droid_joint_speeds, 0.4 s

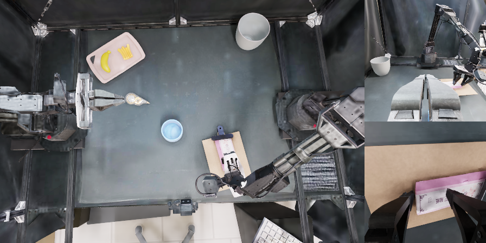R joints 41 18 21 -20 60 38, -181 -163 27, 30 8 -95, 93 21 31, 46. L joints 4 -54 72 2 -17 -2, 12 173 290, 3 -100 -2, -100 -3 3, 0. Camera -175 12 897, 19 -1 -98, -4 -100 0

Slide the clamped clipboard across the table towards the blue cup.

[0.00, 0.00, 0.00, 0.00, 0.00, 0.00, 0.26, 0.00, 0.00, 0.00, 0.00, 0.00, 0.00, 1.00]
